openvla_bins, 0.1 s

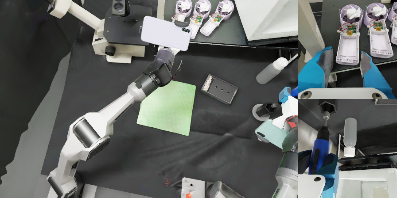R 482 -14 714, 39 -37 84, -86 -48 19, 31. L 98 -265 843, 25 -63 73, 96 27 -10, 43. Camera 881, 0 -33 -94

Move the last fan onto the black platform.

128 128 128 128 128 128 0 128 128 127 128 128 128 116
